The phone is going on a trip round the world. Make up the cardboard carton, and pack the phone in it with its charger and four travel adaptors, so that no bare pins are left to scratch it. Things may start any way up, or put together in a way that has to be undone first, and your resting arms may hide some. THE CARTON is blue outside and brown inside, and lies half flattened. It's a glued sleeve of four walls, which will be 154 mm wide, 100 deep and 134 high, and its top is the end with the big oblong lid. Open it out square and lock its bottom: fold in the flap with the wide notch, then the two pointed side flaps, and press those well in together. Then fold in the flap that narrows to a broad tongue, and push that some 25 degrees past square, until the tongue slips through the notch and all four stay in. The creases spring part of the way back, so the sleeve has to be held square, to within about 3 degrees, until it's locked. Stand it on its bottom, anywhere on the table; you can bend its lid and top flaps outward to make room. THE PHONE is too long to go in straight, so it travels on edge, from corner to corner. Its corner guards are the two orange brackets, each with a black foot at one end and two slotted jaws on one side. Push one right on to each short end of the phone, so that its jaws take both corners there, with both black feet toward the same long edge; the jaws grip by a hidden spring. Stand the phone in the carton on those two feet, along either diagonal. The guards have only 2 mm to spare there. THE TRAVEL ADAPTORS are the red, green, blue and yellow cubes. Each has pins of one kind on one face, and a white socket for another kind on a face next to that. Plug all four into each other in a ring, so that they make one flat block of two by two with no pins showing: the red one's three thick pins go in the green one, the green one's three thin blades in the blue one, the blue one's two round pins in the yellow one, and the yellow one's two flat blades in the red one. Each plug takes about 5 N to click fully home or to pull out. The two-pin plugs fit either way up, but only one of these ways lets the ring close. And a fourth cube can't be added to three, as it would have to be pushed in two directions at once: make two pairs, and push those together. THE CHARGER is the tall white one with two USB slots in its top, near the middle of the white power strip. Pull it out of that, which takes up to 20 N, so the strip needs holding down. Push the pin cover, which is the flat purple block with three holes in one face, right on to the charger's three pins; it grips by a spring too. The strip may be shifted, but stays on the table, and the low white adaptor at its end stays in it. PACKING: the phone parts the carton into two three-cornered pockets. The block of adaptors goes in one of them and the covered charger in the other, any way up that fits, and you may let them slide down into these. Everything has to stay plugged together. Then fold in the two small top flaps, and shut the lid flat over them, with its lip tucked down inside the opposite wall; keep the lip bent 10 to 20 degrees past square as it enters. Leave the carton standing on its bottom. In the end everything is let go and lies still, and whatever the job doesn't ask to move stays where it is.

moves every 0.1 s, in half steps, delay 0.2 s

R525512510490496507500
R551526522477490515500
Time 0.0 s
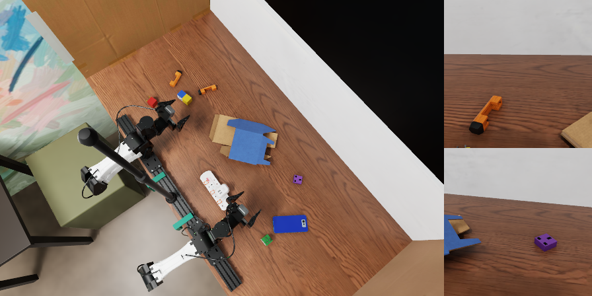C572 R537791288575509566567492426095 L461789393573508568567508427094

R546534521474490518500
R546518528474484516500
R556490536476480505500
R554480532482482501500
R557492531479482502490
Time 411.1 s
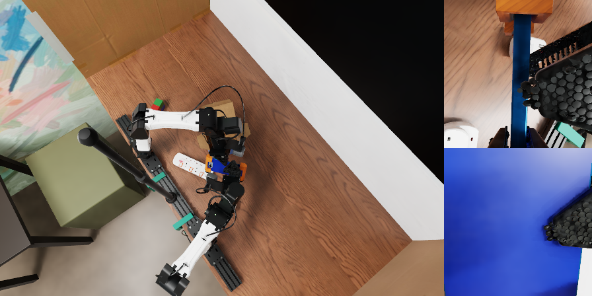C572 R517782320513550586506413549094 L510779325523580445473451417007

R498510496 L504490495
R496496472 L504490495
R493480445 L504490495
R495472456 L504492495
R497458460506498495500 L502484501503492500493
R492468453 L503474507509480501493
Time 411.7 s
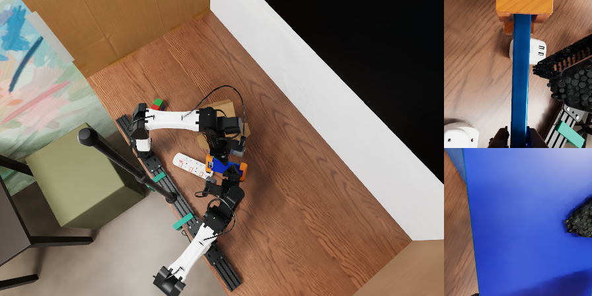C572 R516781314513552584509415551094 L510779324524580444472451417007

R496480465 L500470527515466506493
R497480488504494495500 L496468546521456508493
R497492498502494497500 L493474561524450508493
R500504497 L492474569528448506493
R502506497 L489476573528446506493
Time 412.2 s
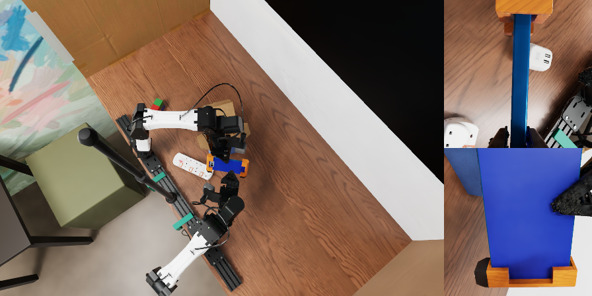C572 R514775308513549586507413549094 L511776327528583452486454412007

R502506497 L490480579529444504493
R502506497 L489484583531444505493
R501504498 L487488587531442505493
R501504498 L489488591531442505493
L489490591532442503493
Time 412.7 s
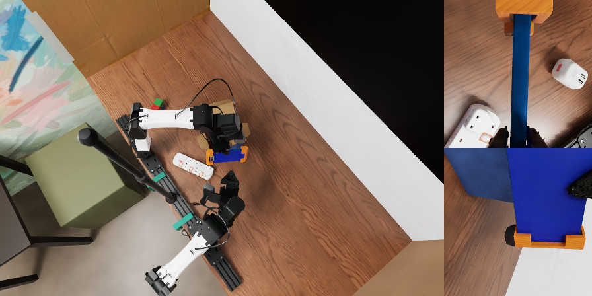C572 R514775308513549586506413549094 L511775336532591473515467407007

L487490592534442505493
L489492591534442505493
L490492575528454503493
L493498571528458503493
L491504567525462506493
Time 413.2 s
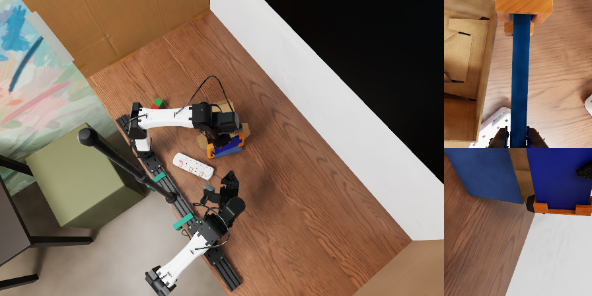C572 R514775308513549586506413549094 L510776347532595495544481412007

L491506567525462506493
L493506557521470505493
L493504554521474505493
L492504551521476505493
L492504551521476505493
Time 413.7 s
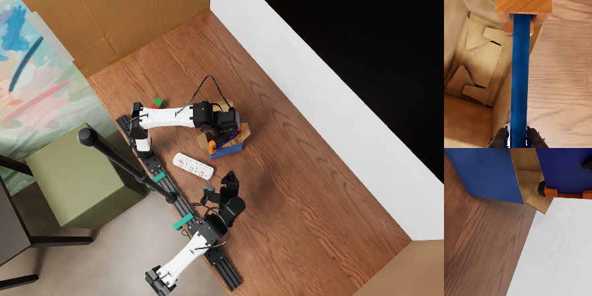C572 R515775307513549586506413549094 L509776353529595508559488420007

L491506553523474506493
L491504553523476506493
L492502549521478505493
L492500546519482504493
L492500541518484503493
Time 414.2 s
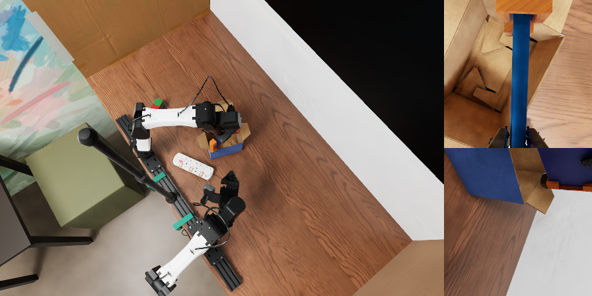C572 R515775307513549586506413549094 L509777357526595515566493425007

L492500539518488503493
L491500536515490503493
L491500536515490503493
L493500534515492503493
L491500533515492503493
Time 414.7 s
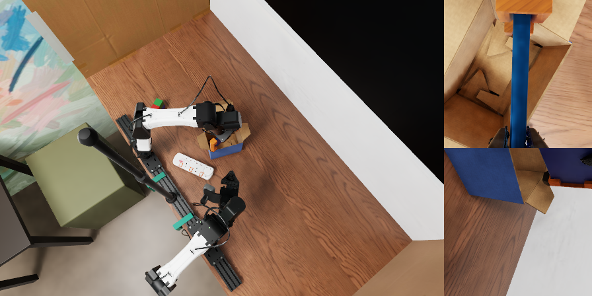C572 R515775307513549586506413549094 L509777358525595517569494428007

L492500529515494503493
L495500521510494503493
L495502514508496503493
L497502508
hold
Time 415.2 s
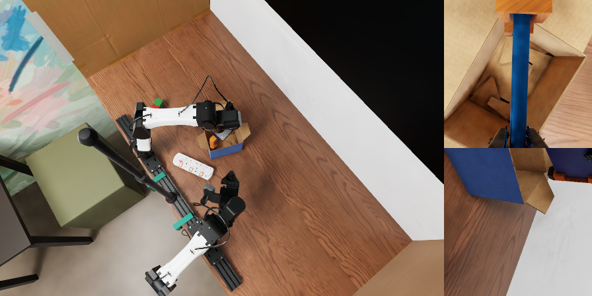C572 R515775307513549586506413549094 L509777362524594523571499430007

hold
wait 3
L501510498497500500493
L501520498494500501493
L498522499
L498522496493500503493
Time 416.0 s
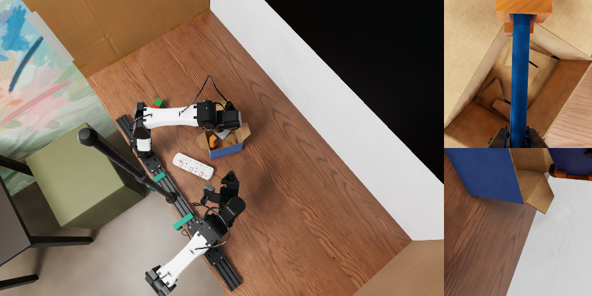C572 R515775307513549586506413549094 L509777363523594525572501431007

L495518494493502503493
L497512493
L497520493
L497526493
L496532492
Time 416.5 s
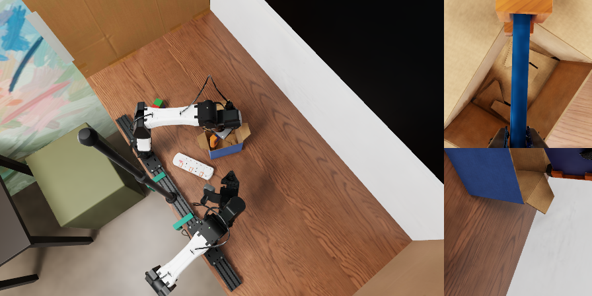C572 R515775307513549586506413549094 L509779363523594524573500431007

L493528493
L493522493
L494518491
L494516491
L494516491
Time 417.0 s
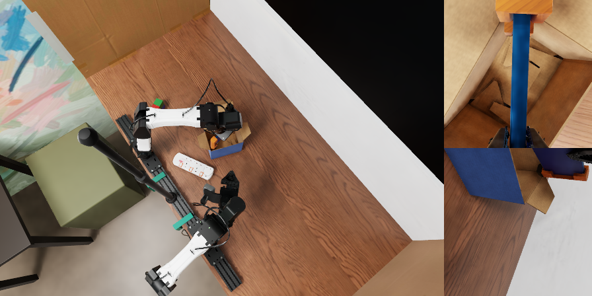C572 R515775307513549586506413549094 L509784363522595523573500431007

L493510493
L491506491
L494500491
L494498491
L494498491
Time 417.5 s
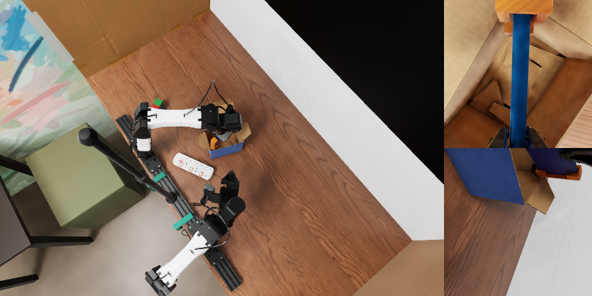C572 R515775307513549586506413549094 L509787363521595523573501431007

L494498491
L493496493
L495490494
L498490496
L500494497
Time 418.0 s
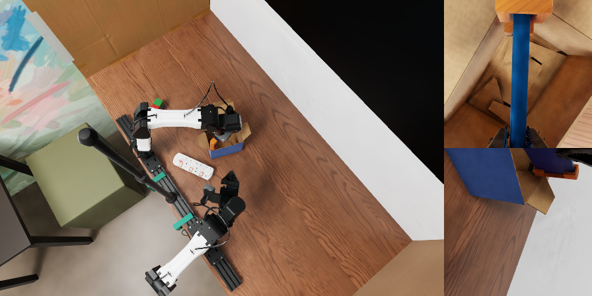C572 R515775307513550586506413549094 L509788363521595522572500431007

hold
hold
hold
R500512493499512512500 L501518498
R501524486498524523500 L501534498
R501532478498534530500 L497544498
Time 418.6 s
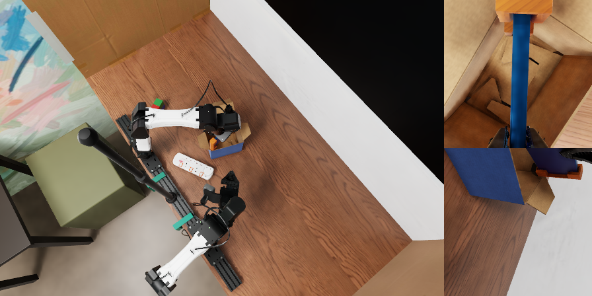C572 R515775307513550586507413549094 L508787362523595522572498431007

R502530477498538533500 L496546499
R502532477499540536500 L496542499
R502532477499542536500 L498540499
R502532477499542536494 L497540498
R503530475500542534494 L498540499
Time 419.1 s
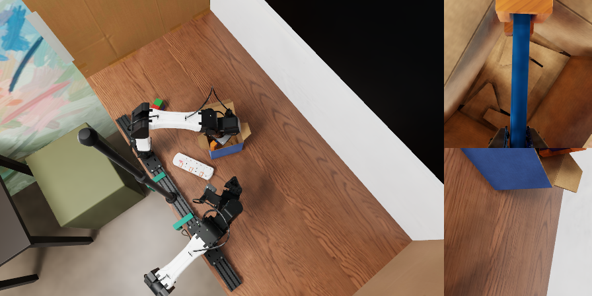C572 R515783303519555581535419547094 L509797362522595522572499431007

R503530475500544534493 L497542500
R502530477500544534500 L497542500
R502530477500544534495 L497546500
R505532476500544534500 L496548499
R505530476500544534495 L496544499
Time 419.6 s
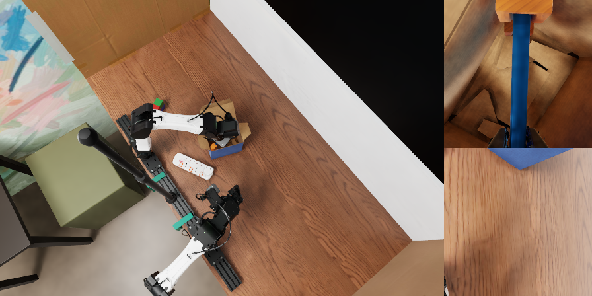C572 R515791298526563573564432536084 L509805363524595522572498431007

R503530475501544536500 L497540500
R503530475503544534495 L497534500
R503530475501544533500 L497532500
R506530475501544533495 L497528500501500506493
R508528476501544533500 L498524499501500506493
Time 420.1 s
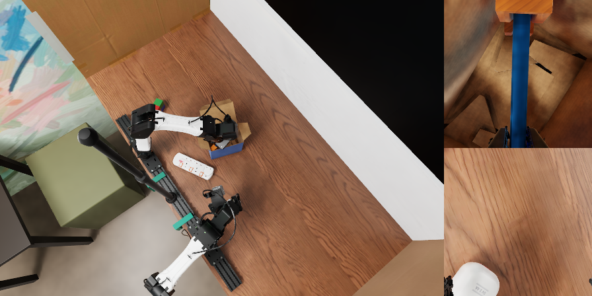C572 R514799293527572564586451518077 L508811363525594522572497431007

R506530475501544533500 L497522500503500507493
R505532476500542534500 L497520500503500507493
R503536475500542534500 L497520500503500507515
R502536477500542534500 L499520502503500507515
R498534479501540536500 L499518502501500506511
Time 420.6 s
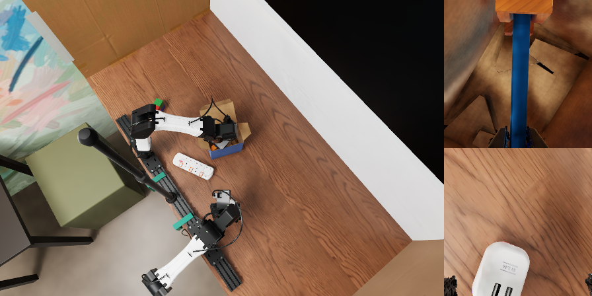C572 R515806287527579555596472493073 L508811363525594522572497431008

R499532482501540536500 L497518500501500506500
R496528485501536533500 L497512500
R495526486503530530500 L498506499
R497514493503520520500 L499480502
R497504500505510511500 L499456502
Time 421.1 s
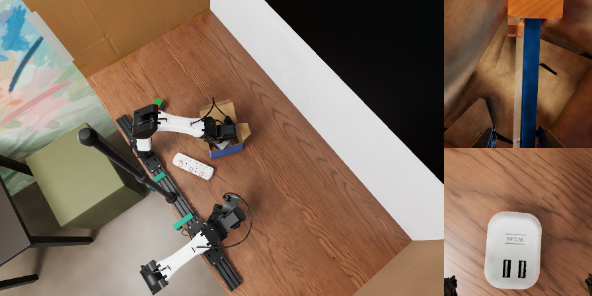C572 R516813282523586546594493467073 L508813363523595522572498431020

R496498505504502505500 L503434502
R496496505 L513424502500498493500
R498496503 L515426503500498490500
R499496504 L512432504500498490500
R499496504 L510438503500500490500
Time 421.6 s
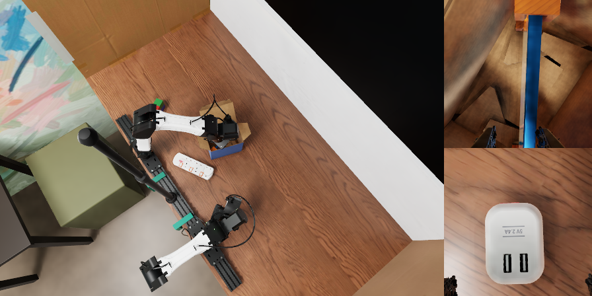C572 R515815281520587545592499460073 L507808363519596522572502431020

R500496503 L510442503500500490500
R500496503 L509446501500500490500
R502496501 L509446501500500490500
R502496501 L507448500500500490500
L509448501500500490500
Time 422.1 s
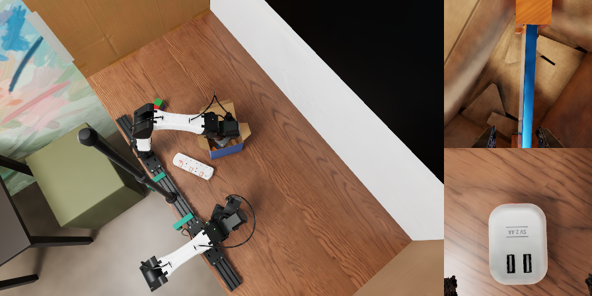C572 R515815282519587546592501461073 L507803362519596522572502431020

L506452502500500490500
R502496501 L506456502500500490500
L506462502500500490500
L506462502500500490500
L504464501500500490500
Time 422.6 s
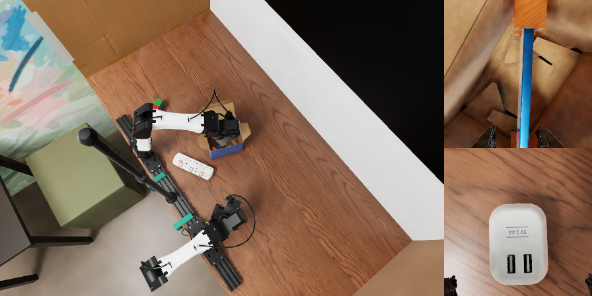C572 R515815282519587546592501461073 L508800362519596522572502431020

L504464501500500490500
L504468501500500490500
L504476501500500493500
L502490501
hold
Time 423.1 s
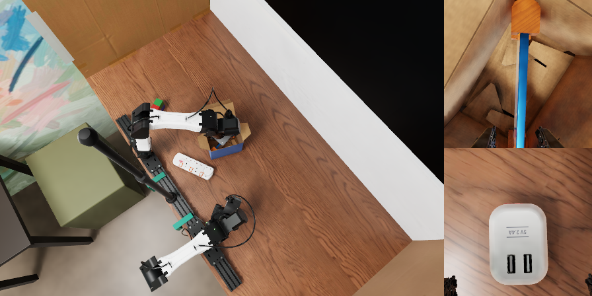C572 R515815282519587546592501461073 L508796362522595522572500431020

hold
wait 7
R501516508 L479484512504504495500
R501532516500498500500 L458466524507508490500
R500548520 L443450535511512485500
R493564510494500508500 L441444541513514482500
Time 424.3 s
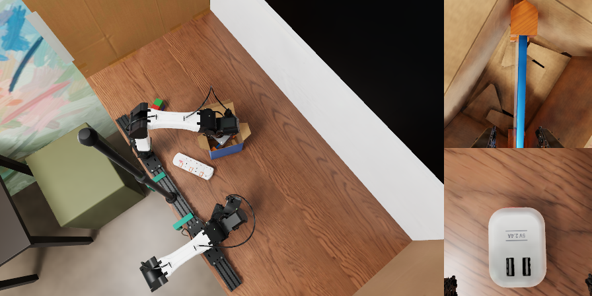C572 R516814283521585548592499461073 L507794363524594523571499430020

R493562503491502509500 L438454541516516485500
R494556501493504507500 L438464541515516489500
R492546497494504505500 L458484527511512495500
R491542496493504507500 L460486525511514495500
R494538495494502505500 L452488529512516494500
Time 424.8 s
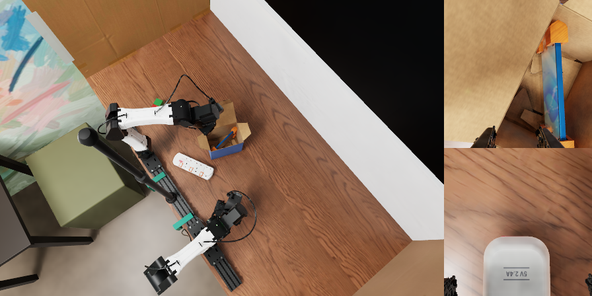C572 R517820287521585549593499463073 L494781371539588528566494425020

R492540497494502505500 L439480537513516489500
R490538493494502505500 L436482537512520487500
R490532490494502505500 L435498535512522487500
R490528490494502505500 L436514530511524491500
R490526490495500504500 L454546519509528491500
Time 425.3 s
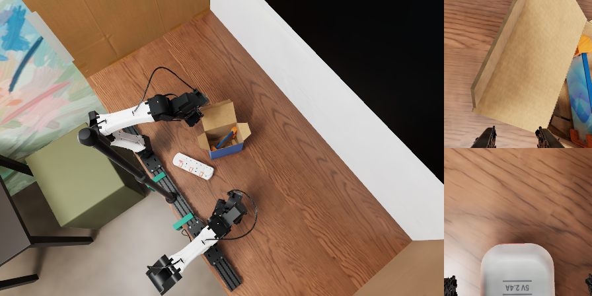C572 R518822289521585549592499462073 L482774380550580534562495421020

R490526490495500504500 L474572508510530490500
R490526490495500504500 L485584497506528495500
R493520493 L494562488500522500500
R495512496 L502532487497516500500
R497506498 L507516490496512499500
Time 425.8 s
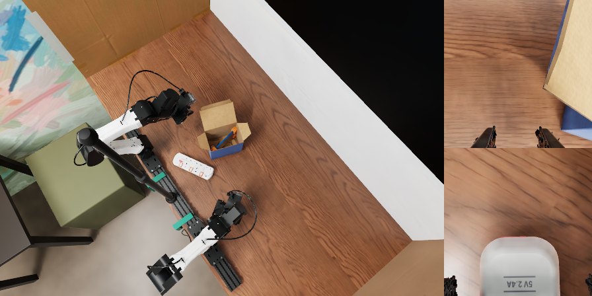C572 R517824288520586547592500462073 L472782386559572537554498416020

L507514493496508499500
R500500500500500500460 L506516495494506501500
R500500500500500500460 L505516494494504501500
R500500500500500500460 L504514495
R500500500500500500460 L504510498
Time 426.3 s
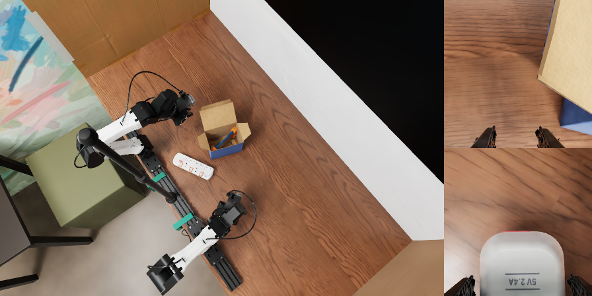C572 R517826287519587546592500462049 L472784385562571534550498413020

R500500500500500500460 L503506500
R500500500500500500460 L500504500
R500472500
R501444498
R505416514501506498490
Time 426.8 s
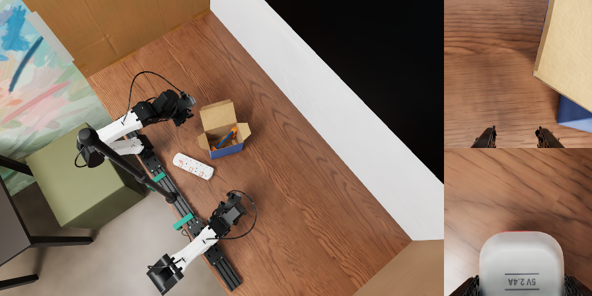C572 R517826287519587546592500462046 L473785385562572532549497413020

R518392533509510491490
R520402537510514490490
R517418545506522495490
R516428556504528498490
R518426567504534498490
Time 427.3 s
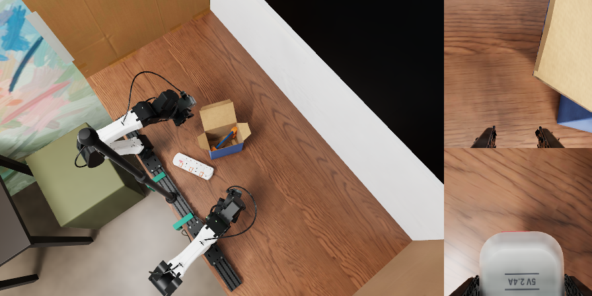C572 R515814290519588544592500460046 L473785385562572532549497413020

R520444547504530498490
R524446549505532496490
R523440561506534495490
R521430580506534495490
R522444555507530493490
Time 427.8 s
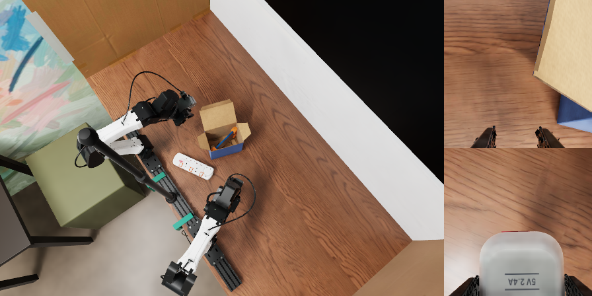C572 R515806300522589540586501449046 L473785385562572532549497413020

R522446555507532493490
R521446562506532495490
R522438582506534495490
R521450557506528495490
R519452556506528495490
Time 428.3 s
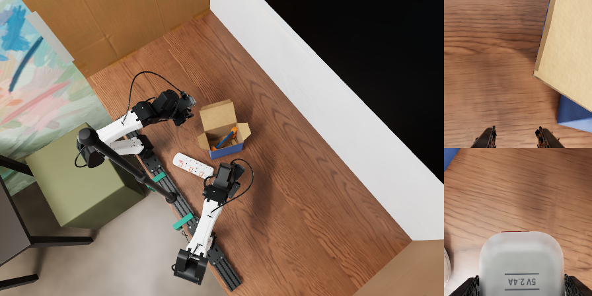C572 R516799314529589536578500437046 L473785385562572532549497413020

R519450563506530495490
R518444585506532495490
R518444587506534495490
R521446587507534493490
R521448587509536494490
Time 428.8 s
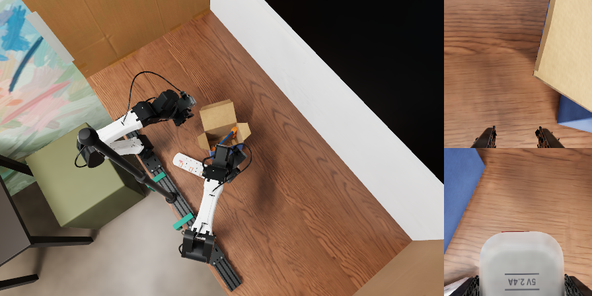C572 R517793327534589530567499426046 L473785385562572532549497413021

R521452587509536494490
R520456588507534493490
R518460580507532493490
R517466562509526491490
R518476550509524491490
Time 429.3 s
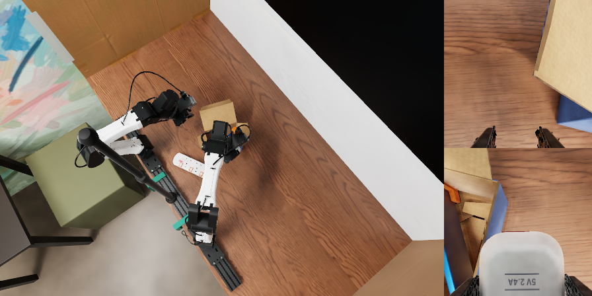C572 R518788345539589522552498415046 L473785385562572532549496413021

R517482542507520493490
R515488541505518494490
R513490534504516495490
R512488528505514494490
R511488525505512494490
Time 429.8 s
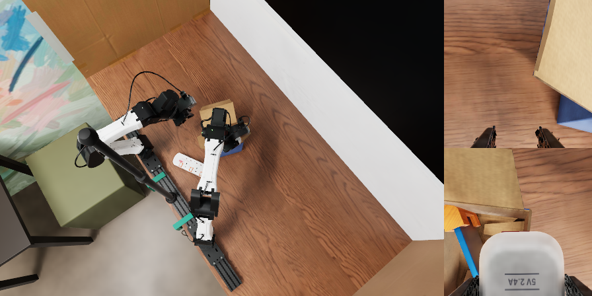C572 R520787354542589519541499409046 L473785385562572532549496413021

R512486521503510492490
R512488521503508492490
R512488521502508494490
R511488518502508494490
R512486514503506492490
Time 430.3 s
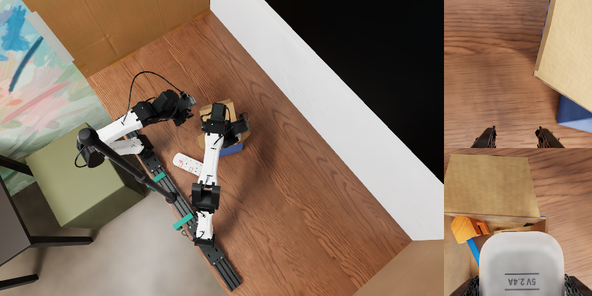C572 R520788358543589517536500407046 L473785385562572532549496413021

R510486507503504492490
R509484504502502494490
R509484504502502494490
R511484505502502494490
R509488504502502494490
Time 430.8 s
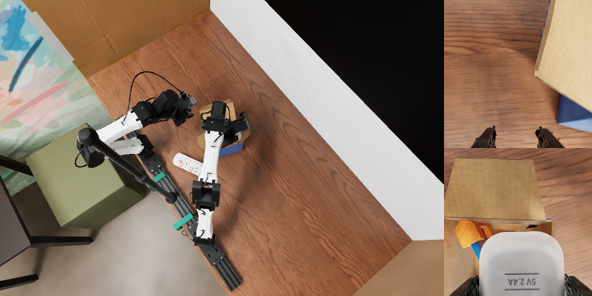C572 R520789360544589516534500406046 L473785385562572532549496413021

R506494502
hold
hold
hold
hold
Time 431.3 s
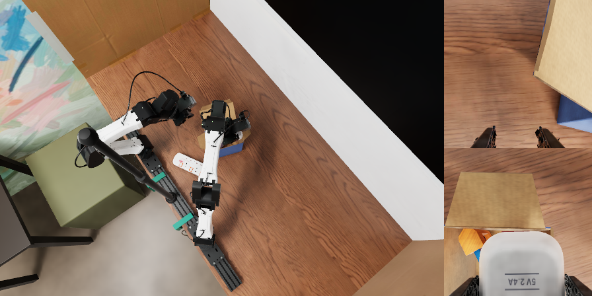C572 R521787360546587516533500406046 L473785385562572532549496413021

hold
R493508503
R488518503
R488518503499502502490
R492520501
R498520499
R500514497
R500518497
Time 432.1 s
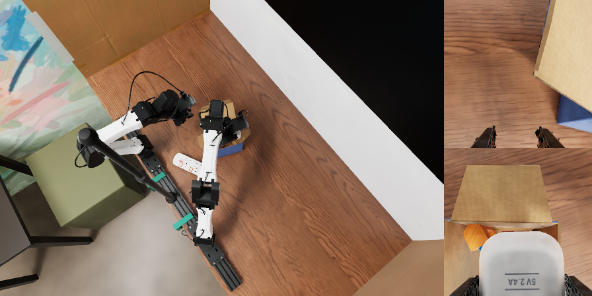C572 R520787361546587517533501406046 L473785385562572532549496413021

R500526497
R500532497
R500534493
R500528493
R499526492
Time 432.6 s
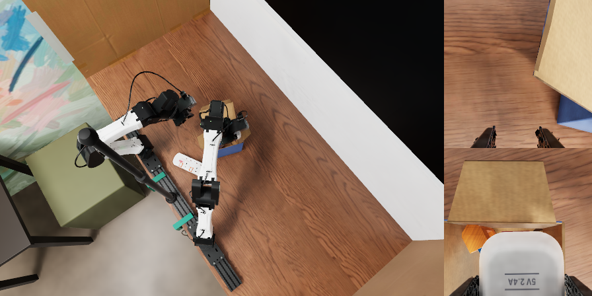C572 R520790362546587516532501405046 L473785385562572532549496413021

R500522493
R499520492
R499514492
R499510492
R499504494
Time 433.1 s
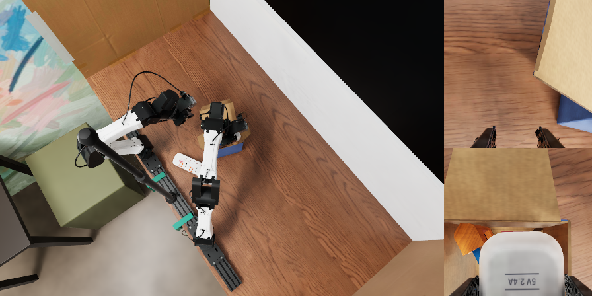C572 R520794362546587515532500405046 L473785385562572532549496413021

R499502494
R499502494
R499502494
R499498494
R499492494
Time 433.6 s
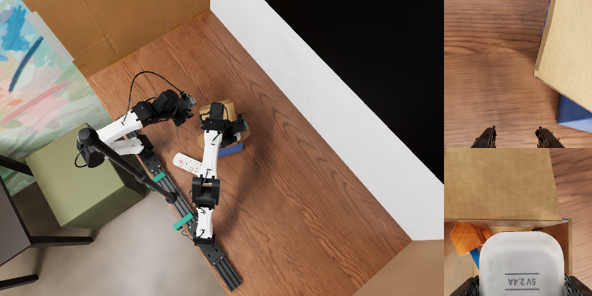C572 R520796361546588515532499405046 L473785385562572532549496413021

R500490497
R498488499
R500484500
R500486500
R500492500
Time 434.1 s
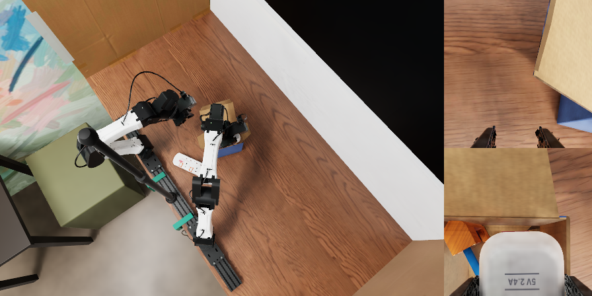C572 R520797361546588514532498405046 L473785385562572532549496413021

hold
hold
hold
R506506499
R510512497500500503490
R511518495
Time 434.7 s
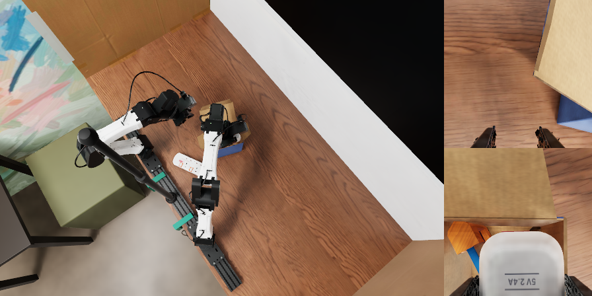C572 R520796361546587516532500405046 L473785385562572532549496413021

R509522494
R509524494
R509524494
R509516494
R509508494
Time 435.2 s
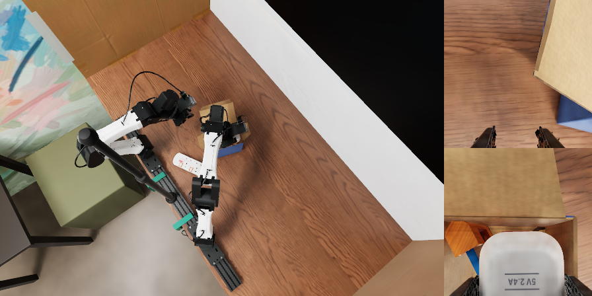C572 R519799361546587517532501405046 L473785385562572532549496413021

R509504494
R509504494
R511502495498500503514
R511500495498500503514
R508500496499500502512
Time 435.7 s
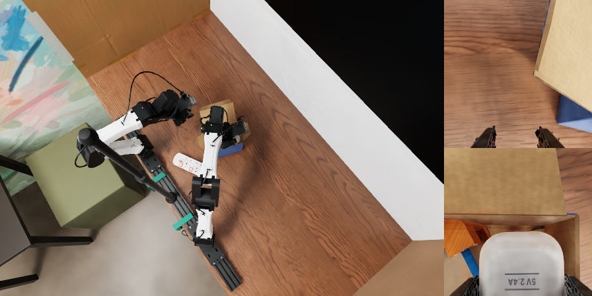C572 R519801361546587516532501405046 L473785385562572532549496413021

R504502498
hold
R498504499
R498484499
R498464499
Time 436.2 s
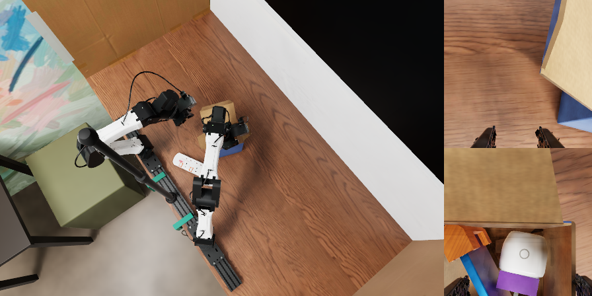C572 R521800360545588516532501405058 L473785385562572532549496413021

R501462506
R503472512
R503490507
R502496504
R502496504
